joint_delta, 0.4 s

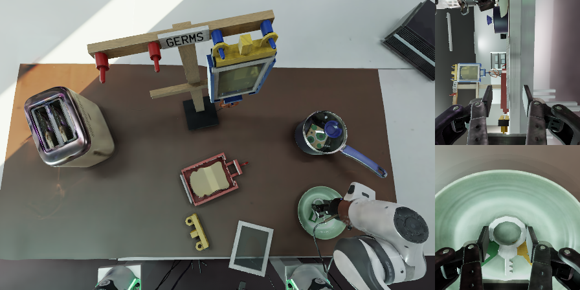R joints 16 -21 -21 -163 -12 140 -11, 344 -418 22, -5 1 -100, 31 -95 -2, 47. L joints -116 39 -5 -120 80 83 -71, 39 -111 3, 97 -24 1, 1 0 -100, 45. Camera 470 4 763, 15 -2 -99, 0 -100 2

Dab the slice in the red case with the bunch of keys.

R496425514526497400508460 L500500500500500500500499
